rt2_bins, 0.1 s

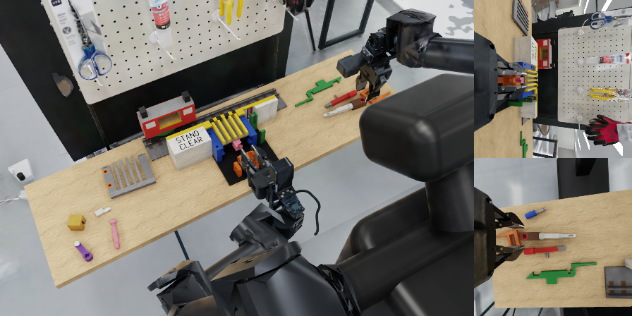R 526 -406 154, 1 0 -100, 100 -4 1, 40. L 455 29 201, 100 1 -6, 1 -100 0, 23. Camera -75 335 1080, 50 -26 -83, -45 -89 0

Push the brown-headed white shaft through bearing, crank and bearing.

0 129 128 125 128 128 128 169 128 128 128 128 128 128 255
